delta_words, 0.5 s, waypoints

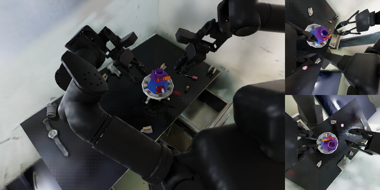R 171 540 498, -41 91 1, -7 -4 100, 21. L 1 546 455, 65 70 -29, -40 0 -92, 49. Camera 767, 1 83 56, 100 -1 0

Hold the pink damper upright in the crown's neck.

R right 50 down 24 away 9 tipaway 1 cw 9 tipleft 16 open 1 L left 53 down 6 near 91 tipaway 7 tipleft 16 open 1
